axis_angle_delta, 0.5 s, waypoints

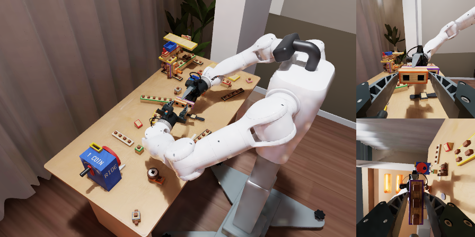R 456 -18 163, 12 99 -3, 6 -4 -100, 31. L 452 15 164, 14 -99 1, -99 -14 -5, 63. Camera -79 816 1036, 39 -58 -71, -83 -56 0

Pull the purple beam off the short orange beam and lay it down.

right position: 0.1 -0.8 0.1; rotation: 0.86 -0.13 -0.50 0.9; gripper: 0.0
left position: 0.0 0.0 0.0; rotation: 0.97 0.12 0.20 0.7; gripper: 2.2
